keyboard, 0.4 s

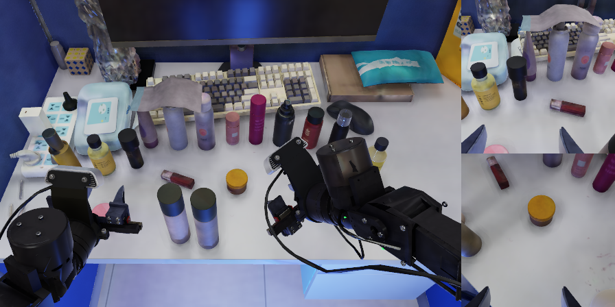R 85 562 332, -46 71 54, 76 0 65, 52. L -213 533 326, 11 32 94, 99 0 -12, 54. Camera 710, -1 80 60, 100 1 0

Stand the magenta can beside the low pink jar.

R> d42 f3 w37 k2 e3 l2 x1 L> d41 r14 w36 k3 e2 j1 x1
